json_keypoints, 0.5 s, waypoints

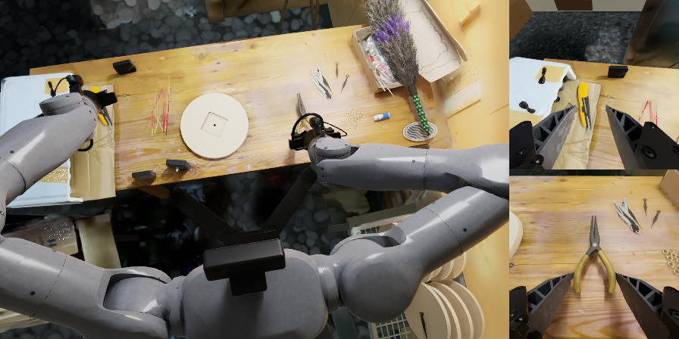R 370 -218 332, 56 0 -83, 0 -100 1, 61. L 524 355 425, 56 15 -81, 15 -99 -7, 45. Camera 97 -17 1287, 19 -3 -98, -15 -99 0
{"right": {"points": [302.7, -217.8, 431.5, 370.0, -177.6, 331.9, 370.1, -259.1, 332.4]}, "left": {"points": [456.4, 337.5, 522.4, 528.5, 323.2, 422.2, 518.9, 386.9, 427.0]}}

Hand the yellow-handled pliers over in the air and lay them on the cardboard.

{"right": {"points": [327.2, -183.3, 473.8, 365.2, -123.2, 375.0, 392.1, -154.0, 375.1]}, "left": {"points": [410.9, 291.3, 540.5, 450.7, 228.5, 441.4, 487.3, 278.7, 443.8]}}
